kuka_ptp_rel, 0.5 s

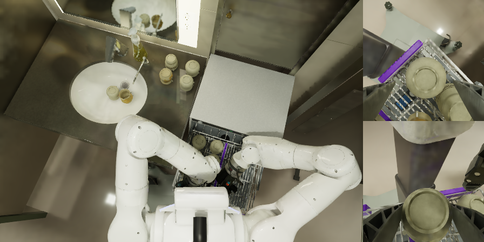R joints 23 -42 -63 -121 24 -32 40, 116 -84 -18, -58 48 -66, 51 84 16, 50. L joints -32 -93 40 -125 13 -35 -38, 159 28 -45, -11 19 -98, 87 50 0, 81. Camera 80 46 1135, 31 2 -95, 3 -100 -1

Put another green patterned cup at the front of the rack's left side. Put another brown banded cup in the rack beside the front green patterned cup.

R: PTP_REL {A1 -0.65, A2 -6.67, A3 2.86, A4 0.84, A5 6.76, A6 5.08, A7 1.60}
R: GRIP(38.5)
L: PTP_REL {A1 -11.75, A2 12.28, A3 3.71, A4 0.58, A5 -17.99, A6 -1.62, A7 -0.77}
L: GRIP(80.9)
